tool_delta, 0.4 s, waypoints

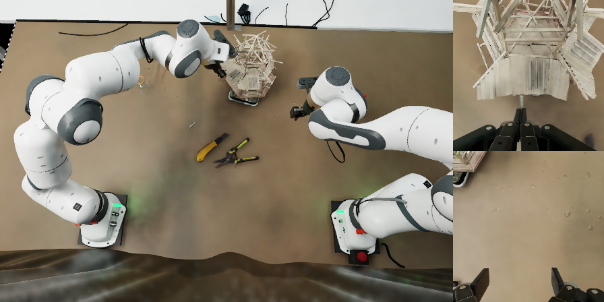R 308 1084 510, -1 100 10, 100 0 9, 79. L -39 1061 706, 25 96 16, 57 -1 -82, 3. Camera 1273, -1 95 32, 100 1 0

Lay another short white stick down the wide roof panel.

R499502500500500500511 L501499500501499500497
